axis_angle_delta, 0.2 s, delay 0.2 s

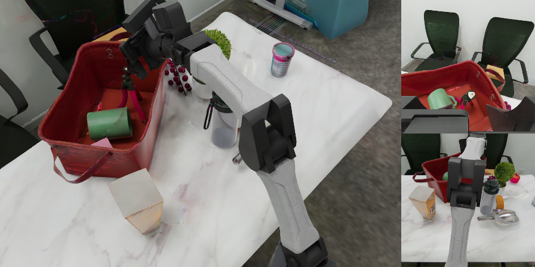R 556 -279 228, 88 -13 -46, -11 -99 8, 74. Camera 110 318 912, 24 -53 -81, -91 -42 0

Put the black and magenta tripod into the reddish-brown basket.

done
